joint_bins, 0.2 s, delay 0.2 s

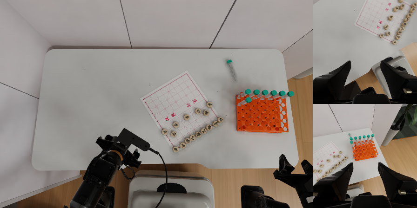R joints -19 24 -34 2 56 -2, 164 -351 272, 72 -17 -67, -24 -97 -2, 67. L joints -22 69 -42 -2 49 10, 220 205 190, 31 -13 -94, -52 -85 -5, 80. Camera 210 92 938, 22 0 -98, -1 -100 0

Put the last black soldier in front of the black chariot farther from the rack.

128 128 128 128 128 128 173 135 122 126 128 135 124 205
